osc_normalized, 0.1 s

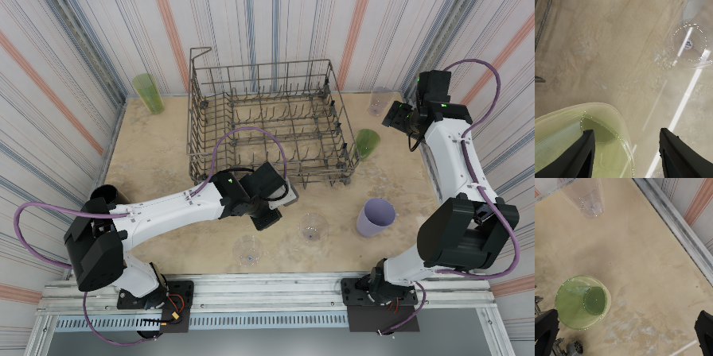R 406 -399 220, 57 -25 -78, -50 -86 -9, 91. L 193 -14 113, 19 -36 -91, -90 -44 -1, 43. Camera -111 -4 845, 49 0 -87, -1 -100 -1

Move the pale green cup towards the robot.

[0.000, 0.000, 0.000, 0.000, 0.000, 0.000, -1.00, -0.002, -0.002, -0.001, 0.000, 0.000, 0.000, 0.07]
